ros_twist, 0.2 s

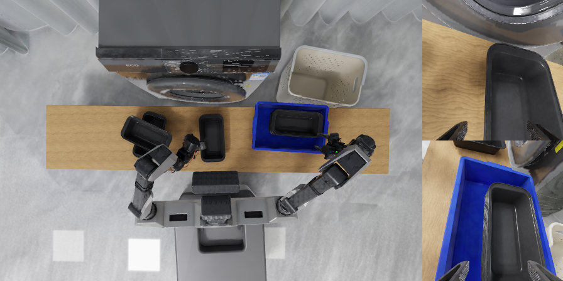R 264 -487 502, 35 39 -85, 94 -10 34, 51. L 290 70 386, 41 -33 -85, 2 -93 37, 51. Camera 298 -15 1600, -1 2 -100, -4 -100 -2

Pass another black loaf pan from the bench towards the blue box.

right_twist: {linear: {x: 0.000, y: 0.000, z: 0.000}, angular: {x: 0.00, y: 0.00, z: 0.00}}
right_gripper: {position: 0.052}
left_twist: {linear: {x: 0.020, y: -0.017, z: -0.081}, angular: {x: 0.02, y: 0.03, z: 0.01}}
left_gripper: {position: 0.048}
